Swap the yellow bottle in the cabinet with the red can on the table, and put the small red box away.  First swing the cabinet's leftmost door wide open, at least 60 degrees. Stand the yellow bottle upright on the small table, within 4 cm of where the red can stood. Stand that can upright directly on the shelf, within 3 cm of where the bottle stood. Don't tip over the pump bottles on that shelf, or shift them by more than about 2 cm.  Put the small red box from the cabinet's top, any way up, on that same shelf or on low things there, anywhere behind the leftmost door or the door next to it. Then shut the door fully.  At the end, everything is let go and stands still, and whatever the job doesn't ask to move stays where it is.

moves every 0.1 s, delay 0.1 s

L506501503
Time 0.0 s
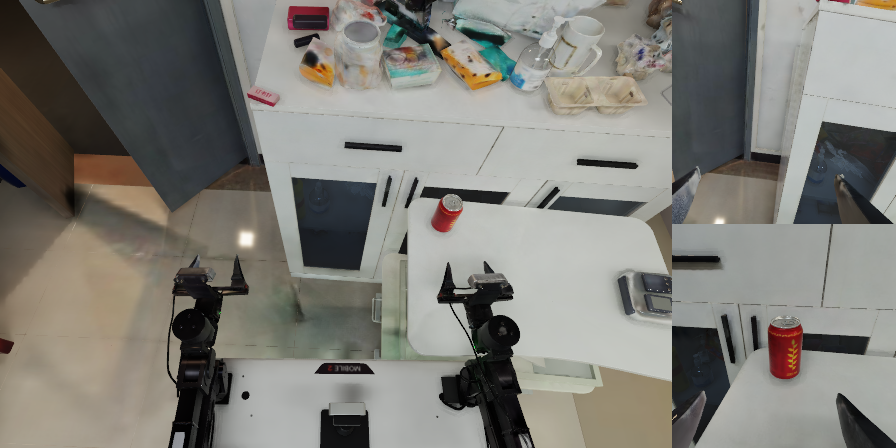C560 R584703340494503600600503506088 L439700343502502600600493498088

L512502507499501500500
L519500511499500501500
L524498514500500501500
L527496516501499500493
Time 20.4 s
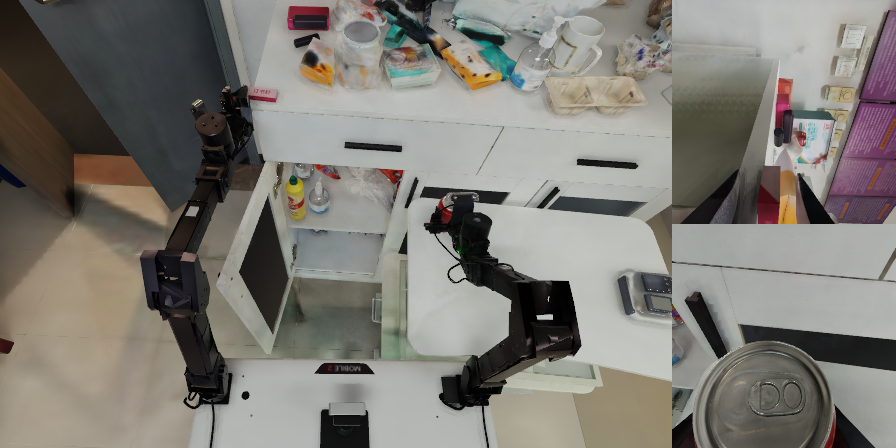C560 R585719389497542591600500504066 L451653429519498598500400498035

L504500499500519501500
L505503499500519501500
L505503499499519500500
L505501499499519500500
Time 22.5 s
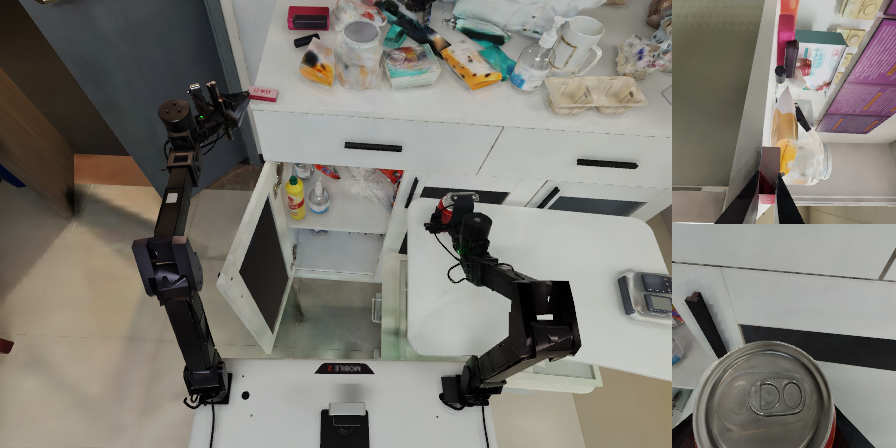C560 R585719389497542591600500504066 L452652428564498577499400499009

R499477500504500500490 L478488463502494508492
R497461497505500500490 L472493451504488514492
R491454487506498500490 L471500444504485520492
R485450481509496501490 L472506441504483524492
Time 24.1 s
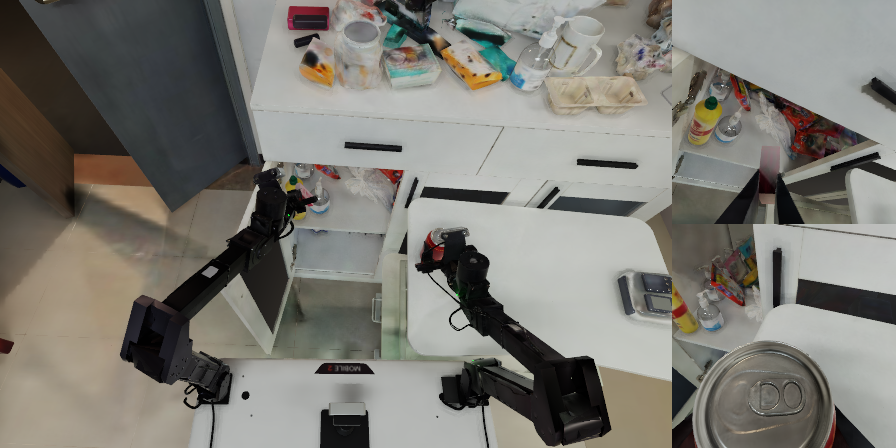C560 R574719363484543589598500518066 L487699387527546585591458494008

R499502500 L525558513502507519492
L520558516503507517492
R500502500499500500524 L513558521504507515492
R500502500499500500524 L509559523504508513492
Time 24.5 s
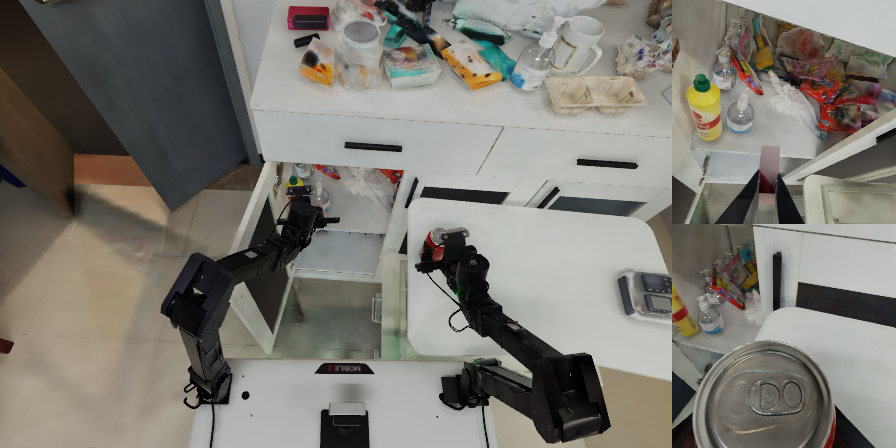C560 R574719363484542589598500518069 L496722391524552582596477486008

R500500501500500500516 L506556526505508511492
R499494503 L504556528505509510492
R499494504 L502554529505508510492
R500493504 L502554529505508509492
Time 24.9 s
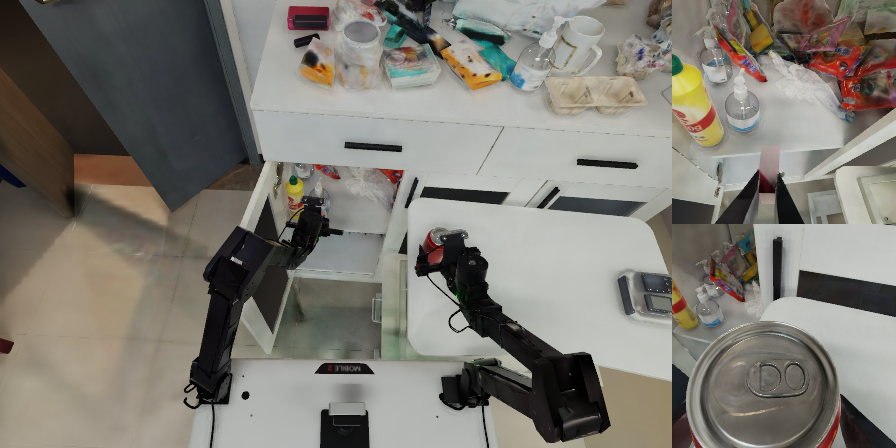C560 R574721362484545588598500518087 L498751401525555580596494474008

R501481497505500501500 L503550530505507507492
R501469489507500501500 L503547531504506506492
R503459482509500502500 L502542533503504505492
R505457477509501502500 L502539534502503504492
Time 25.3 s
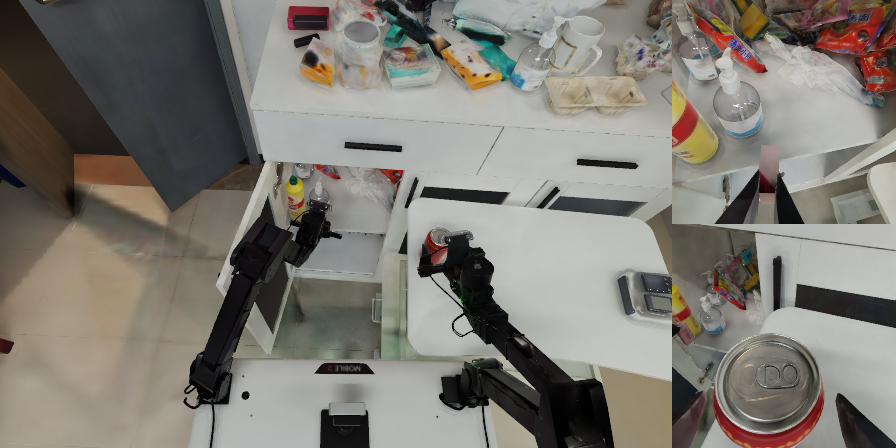C560 R575712357484539591598500518087 L500771413527553580594503467008

R520461474509508502500 L502536534501502502492
R535466473509515501500 L502535534
R552473473508523500500 L501533530
R561479474507527500500 L500533526
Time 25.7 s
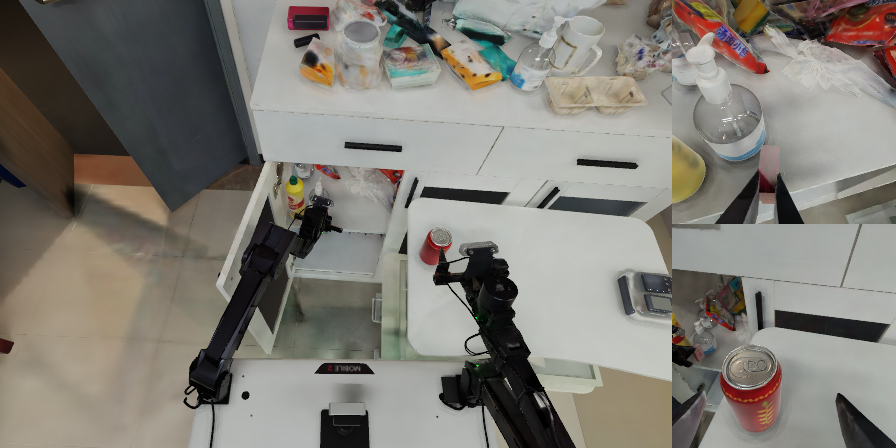C560 R584700348495528596600499506087 L501783425527552581594504466008

R564482474507529500500 L500529517
R563481473508529499500 L499525508
R556481476508526499500 L500518503
R548482479507522498500 L500514501
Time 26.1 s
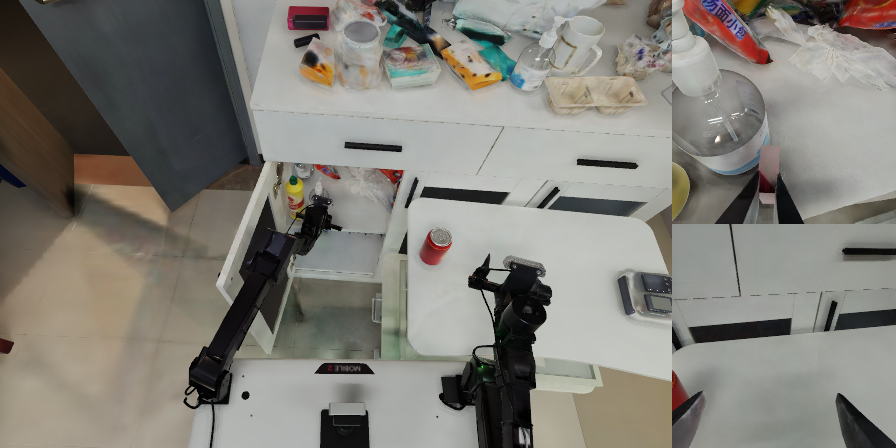C560 R608695337533521592594499467087 L501793432527553580594504466008

R535483485506515498500 L499510500
R526483489506511498500 L498509497
R512484496506504498500 L498508496
R503485501505501497500 L497509496
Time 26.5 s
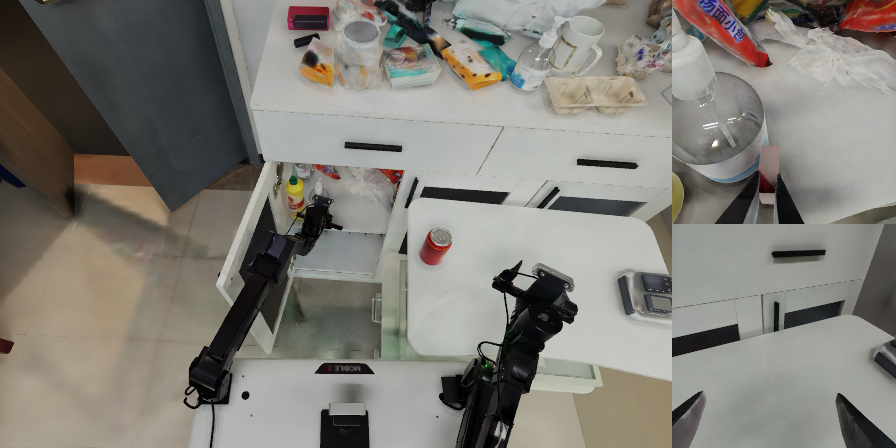C560 R621693330552519583585500447087 L501794433527551581594504466008

R499486503504499498500 L497509496
R500487502504500498500 L497509495
R501488501504500498500 L498508495
R501488501504500498500 L498508495
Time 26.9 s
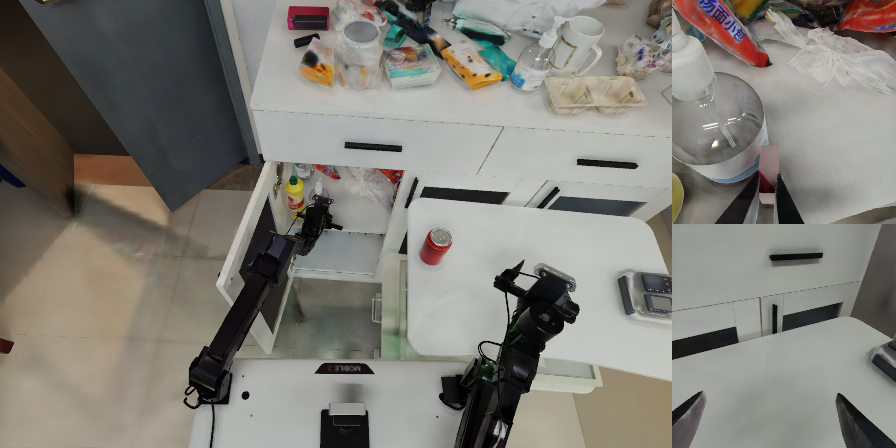C560 R622692330552517584585500447087 L501794433528551581594504466008

R500488501504500498500 L498509495
R500488501504500498500 L497509495
R501488501504500498500 L497509496
R501489501504500498500 L498509495
R500489501504500498500 L498509495
R500489502504500498500 L497508495
R501489501503500498500 L497509495
R501490501503500498500 L497509495
R500490501503500499500 L497509495
R500490502504500499500 L498509495
R501490501503500498500 L498508495
R501489501503500498500 L497509495
R501489501504500498500 L497509495498500502534
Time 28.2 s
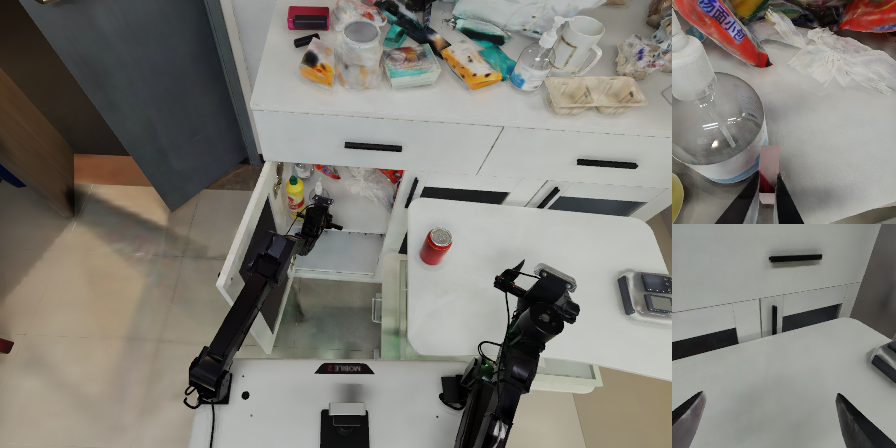C560 R622692330552517584585500447087 L501794433528551581594504466008

R500489501504500499500 L497508496498500502534
R500489502504499499500 L497508496498500502525
R500490502503500498500 L497506497499500501506
R500489502503500498500 L497504498
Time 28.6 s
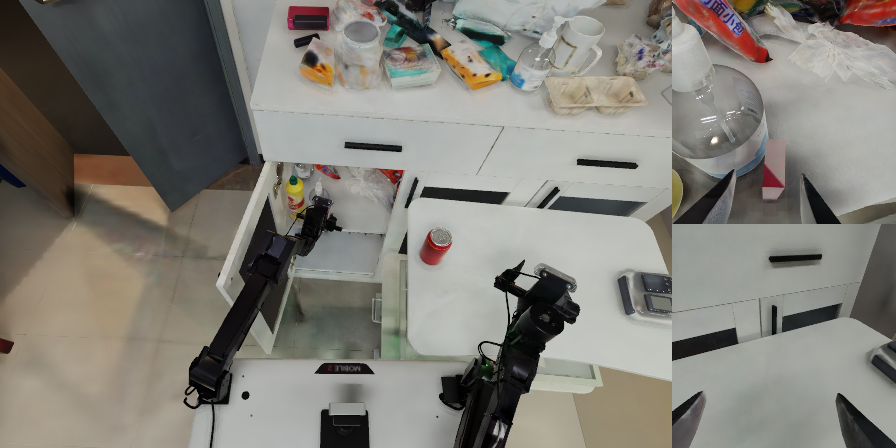C560 R622693330552517584585500447087 L501795432527552581594504465041

R501489501504500498500 L498504498
R501489501504500498500 L498503498
R500489501504500498500 L497495492500499500500
R500489501504500498500 L497486486502497498500
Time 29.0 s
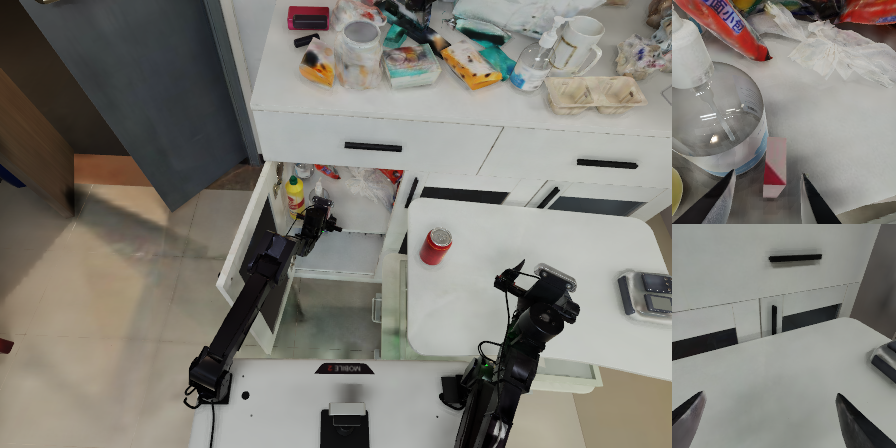C560 R622692330552517583585500447087 L500797430527554580594504465041

R501489501503500499500 L496466483505493496508
R501490501503500499500 L498450481509491493508
R500490502503499498500 L494448487510481494512
R500490501504500498500 L487454493509472495508
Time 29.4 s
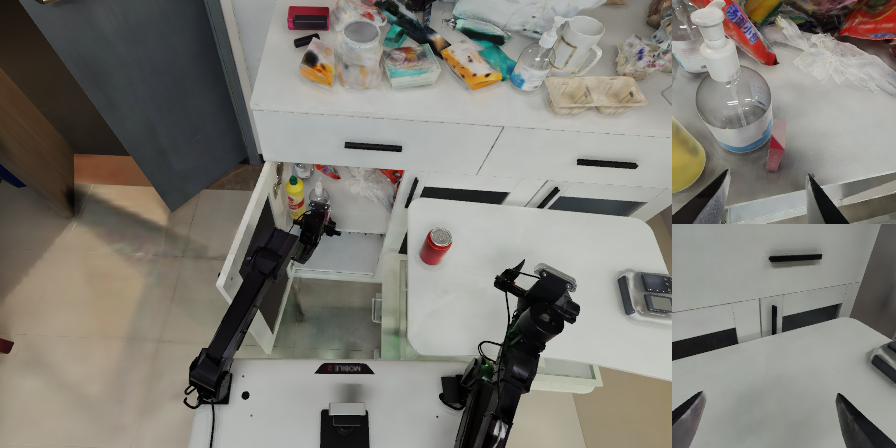C560 R622692330552517584585500447087 L499786424521549585597503474050

R500489501504500498500 L480462497506466497512
R501489501503500498500 L478467499505464498508
R501489501503500498500 L475471500504463500511
R500489502504500499500 L475472498503463501508
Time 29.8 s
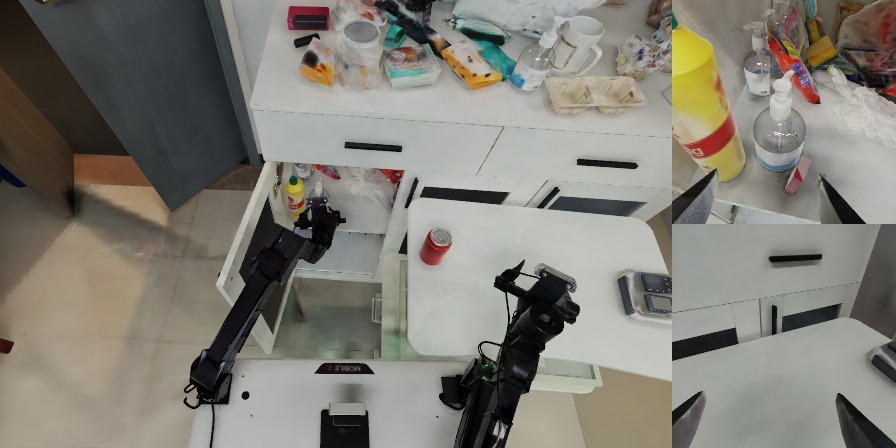C560 R622693330552517584585500447087 L493770425482540590598501520066

R500489502504500499500 L478477497502469501508
R501489501504500498500 L481482495502475501505
R501489501504500498500 L485489495501483501500
R501489501504500498500 L488495495500487502500
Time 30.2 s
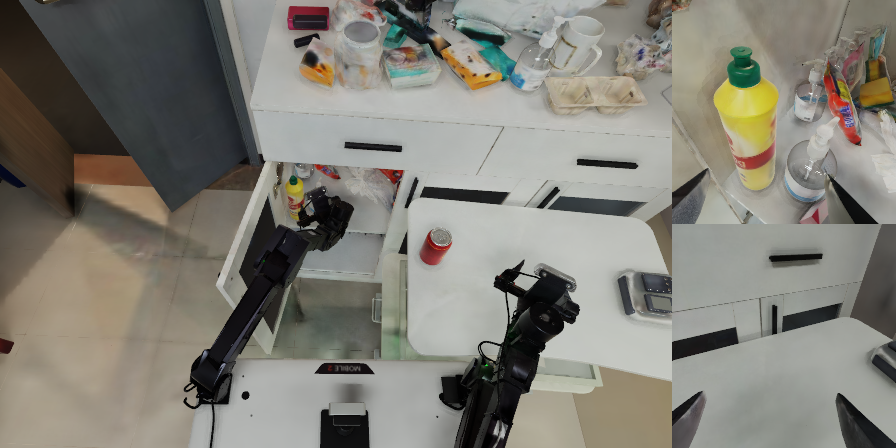C560 R622692330552517584585500447087 L488761426454536581587499549075

R500489501503500498500 L492501495499493502500
R500489502503499498500 L495503495499496502500
R501489501503500498500 L496503496499498502500
R500489501504500499500 L496502496
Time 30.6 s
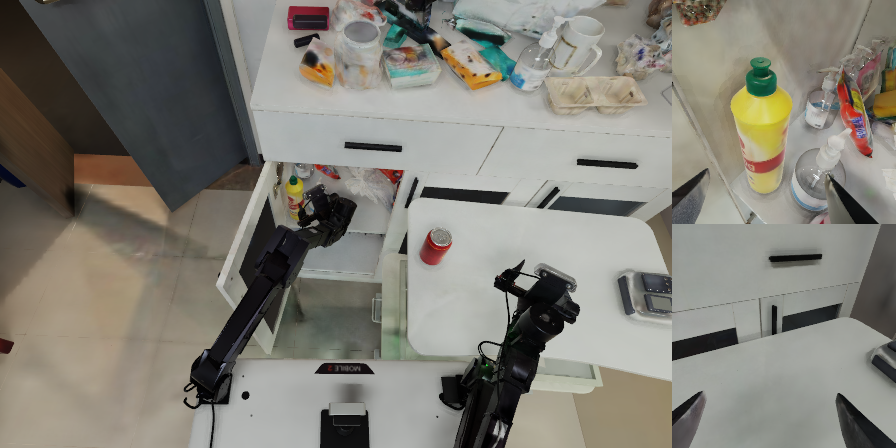C560 R622693330552517584585500447087 L487761426450536579584499554075

R500489501504500498500 L496502497
R501489501503500498500 L496502497
R501489501503500498500 L496502497
R500489501503500499500 L496502497
R500489501504500498500 L496502497
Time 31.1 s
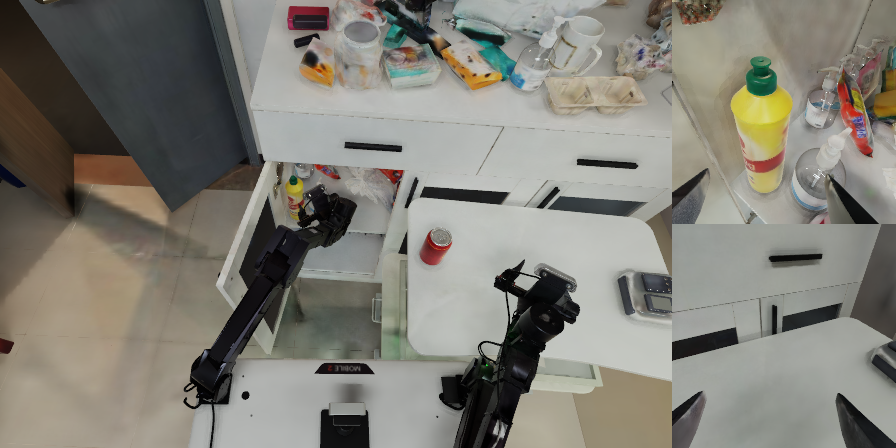C560 R622692330552517584585500447087 L487761426450536579584499554075

R501489501504500498500 L497502497
R501489501504500498500 L498501498
R500490502503500499500
R500490502503500499500
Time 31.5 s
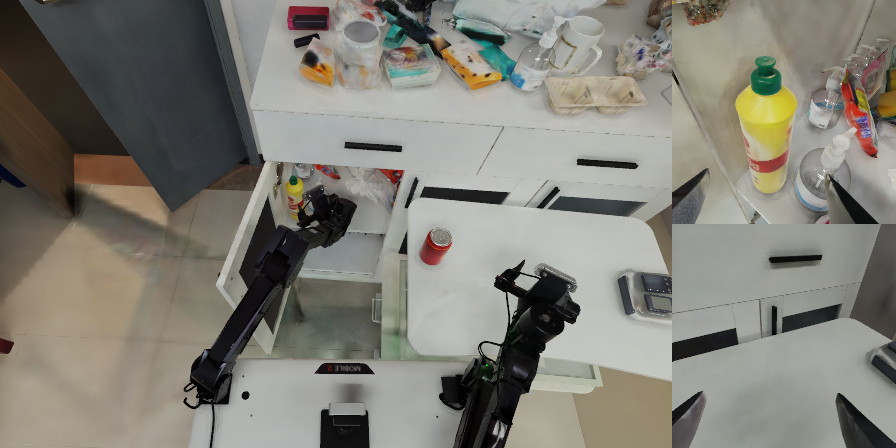C560 R622692330552517584585500447087 L486761425449536578584500555075

R501490501503500498500
R501489501504500498500
R500489501504500498500
R500489501504500498500 L494507506500501500500
R501489501503500498500 L489514514500502500500
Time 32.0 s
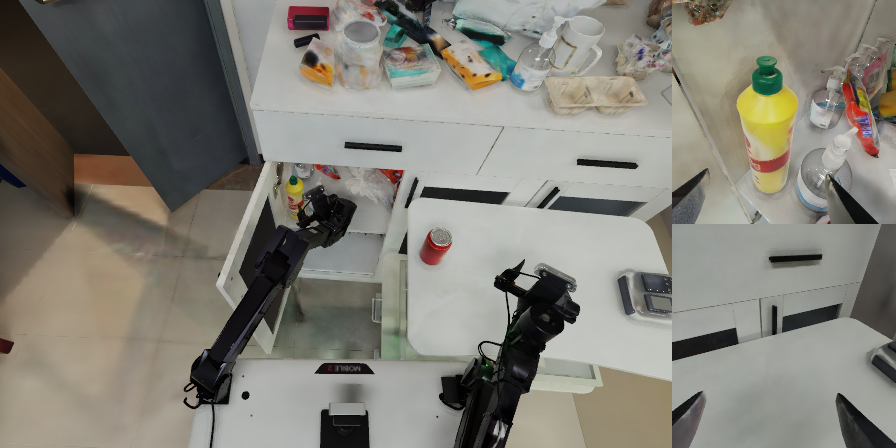C560 R622692330552517584585500447087 L486762425449536578584501555075

R501490501503500498500 L485521522500504500500
R500490501503500499500 L480522528500505499500
R500490501504500499500 L482517531501504499500
R501490501504500498500 L485513532501504499500
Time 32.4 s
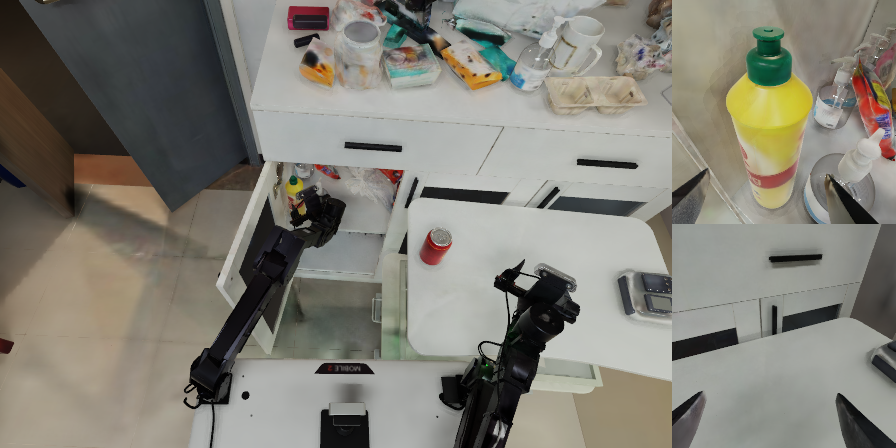C560 R622692330552517584585500447087 L478771434451536579585501552075

R501489501503500498500 L489508527
R500489502503500498500 L493507522
R500489502503500499500 L499504512
R501489501504500498500 L501502504
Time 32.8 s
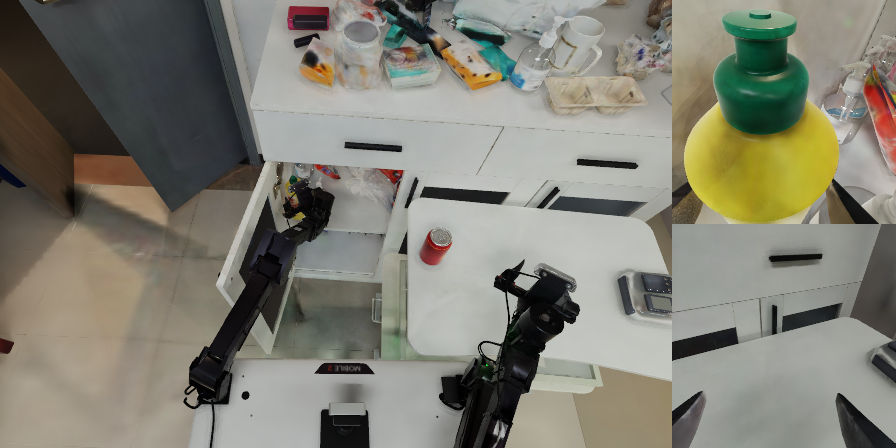C560 R622693330552518584585500447087 L473774442452536580586501552075

R501489500504500498500 L502499502500501500473
R500489501504500498500 L502499503500501500473
R500490502503500499500 L502499502500501500485
R501490501503500499500 L502499502500501499488
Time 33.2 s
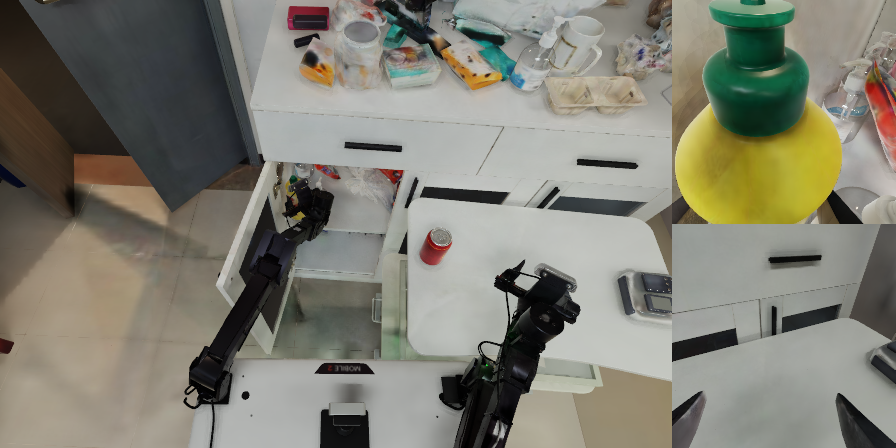C560 R622692330552517584585500447087 L473774442452536580586501551060

R501490501503500498500 L502499502501501499488
R500489501503500498500 L501499502500501499488
R500489501504500498500 L501499502
R501489501504500498500 L502499502
R501490501503500499500 L502499502
R500490501503500499500 L501499501
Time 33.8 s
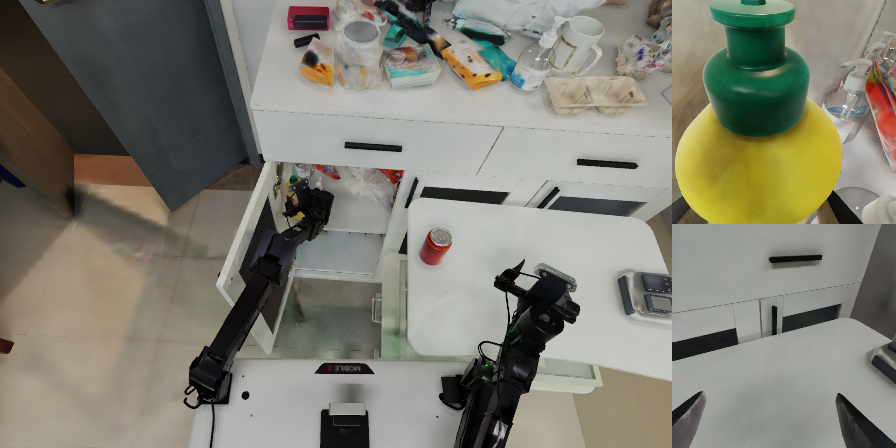C560 R622692330552517584585500447087 L473774442452536580586501551060

R500490501504500498500 L502499501
R501489501504500498500 L502499502
R501489501503500498500 L502499502
R500489502503500498500 L502499502
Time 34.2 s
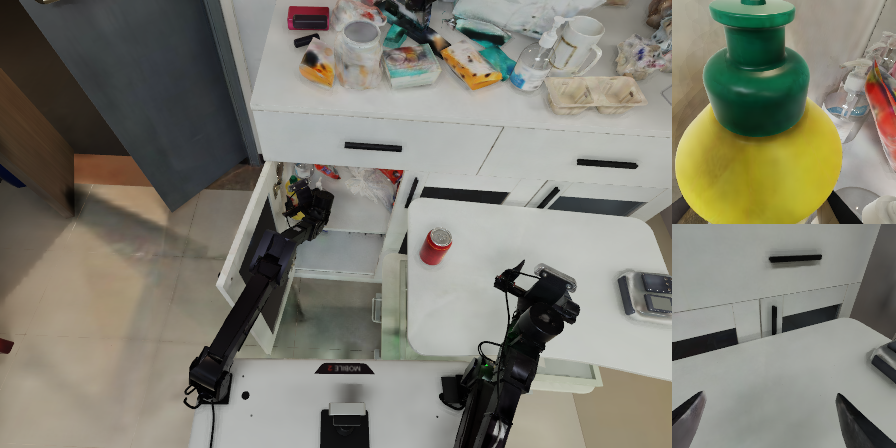C560 R622692330552517584585500447087 L473774442452536580586501552060

R500489502503500498500 L502499502
R501489501504500499500 L502499502
R501489501504500499500 L502499502
R500488501504499498500 L502499501
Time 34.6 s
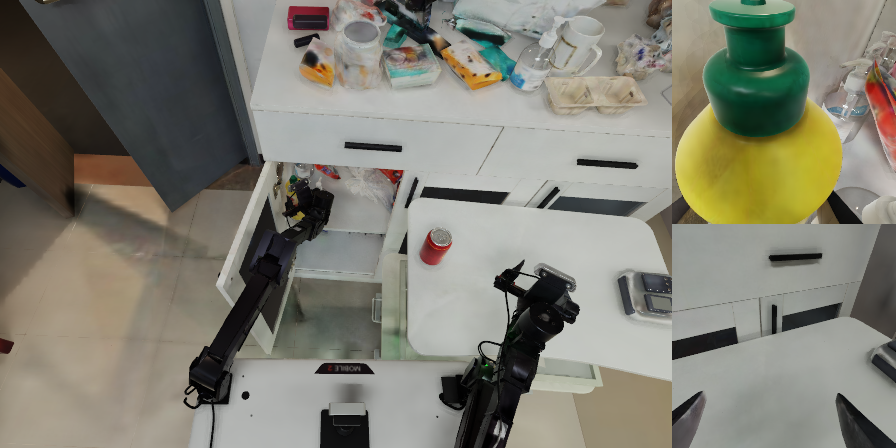C560 R622693330552518583585500447087 L473774442452536580586501552060

R500488501504499498500 L502499501
R500489501504500498500 L501499501
R500489502503500498500 L501499501
R501489501503500498500 L502499502
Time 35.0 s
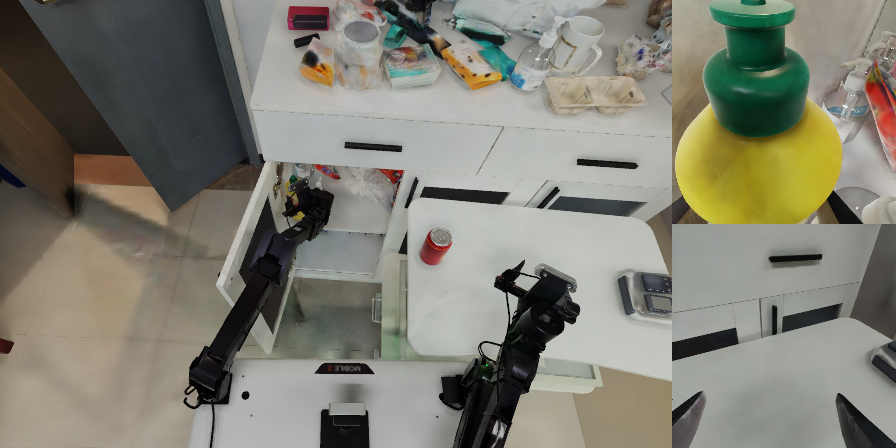C560 R622693330552517584585500447087 L473774442452536580586501552060

R501489501504500498500 L502499502
R500488501504500498500 L501499501
R500489502504500498500 L502499501
R500489501503500498500 L502499501
